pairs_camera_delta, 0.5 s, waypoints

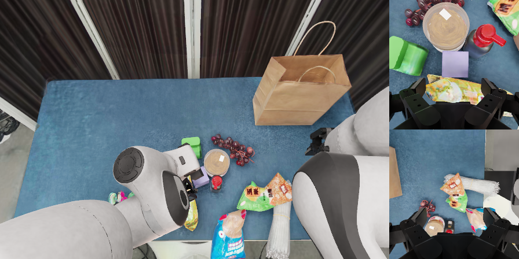R 255 95 548, 3 39 92, -2 92 -39, 85. L -19 145 778, 32 24 92, 40 84 -36, 85. Camera 857, -2 -38 -92

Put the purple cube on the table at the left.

L: position x=+11 y=-2 z=+1 rotation rx=+0.5 ry=+1.4 rz=+0.7 grip=+1
